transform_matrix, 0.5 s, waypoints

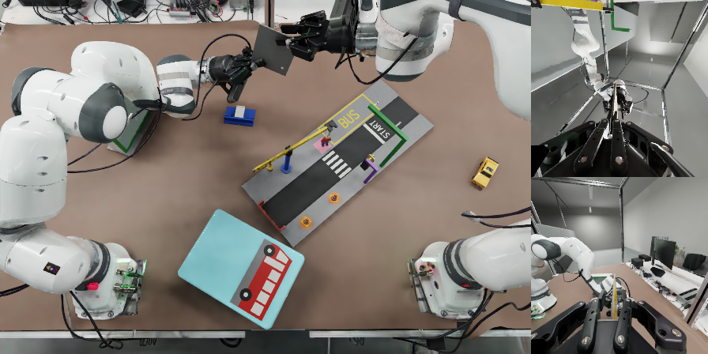R 496 -20 449, 29 91 -30, 95 -31 -2, 34. L 512 37 342, -28 -79 54, 94 -34 0, 3. Camera -80 21 1045, 34 1 -94, 0 -100 -1
right matrix: 0.116 0.949 0.293 0.496 0.278 -0.314 0.908 -0.020 0.954 -0.023 -0.300 0.449; gripper: 0.034
left matrix: -0.184 0.942 -0.282 0.512 -0.506 -0.336 -0.794 0.037 -0.843 -0.003 0.538 0.342; gripper: 0.003

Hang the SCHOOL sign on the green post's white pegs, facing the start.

right matrix: 0.116 0.949 0.294 0.494 0.280 -0.315 0.907 -0.023 0.953 -0.023 -0.302 0.450
left matrix: -0.184 0.942 -0.281 0.512 -0.505 -0.336 -0.795 0.037 -0.843 -0.005 0.537 0.342; gripper: 0.000
